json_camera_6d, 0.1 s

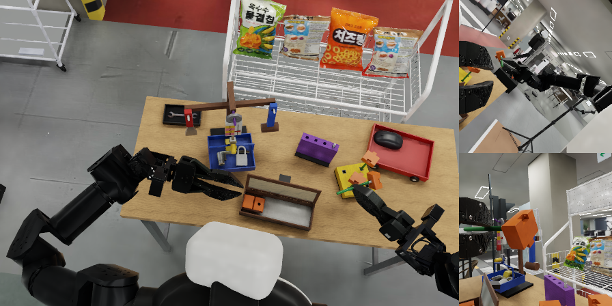R 349 98 1123, -68 -68 26, -7 42 91, 7. L 22 93 1047, 96 27 3, -27 90 34, 21. Camera 1328, 2 -39 -92
{"right": {"position": [0.349, 0.098, 1.123], "rotation": [0.730, -0.597, 0.331, -0.068, 0.419, 0.906], "gripper": 0.007}, "left": {"position": [0.022, 0.093, 1.047], "rotation": [-0.069, 0.333, -0.941, -0.267, 0.902, 0.339], "gripper": 0.021}}

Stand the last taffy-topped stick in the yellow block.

{"right": {"position": [0.405, 0.102, 1.142], "rotation": [0.708, -0.700, 0.099, 0.221, 0.353, 0.909], "gripper": 0.000}, "left": {"position": [-0.043, 0.096, 1.057], "rotation": [-0.047, 0.325, -0.945, -0.268, 0.907, 0.325], "gripper": 0.022}}
